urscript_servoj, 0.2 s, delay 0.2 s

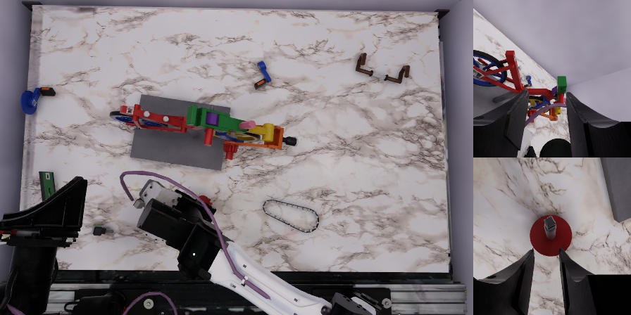R joints 62 120 101 -49 8 0, 238 88 78, 28 25 -93, 84 -53 12, 29. L joints 3 41 43 -2 11 -59, 299 258 331, 99 -13 -1, -7 -51 86, 39. Camera 301 0 853, 8 -1 -100, 0 -100 1
servoj([1.0774, 2.1015, 1.7624, -0.8634, 0.1434, 0.0019]) # right
rq_move(171) # right
servoj([0.0566, 0.7079, 0.7516, -0.0400, 0.1969, -1.0367]) # left
rq_move(142) # left

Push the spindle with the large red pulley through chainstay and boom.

servoj([1.0477, 2.1420, 1.7380, -0.7880, 0.0928, -0.0401]) # right
rq_move(170) # right
rq_move(143) # left
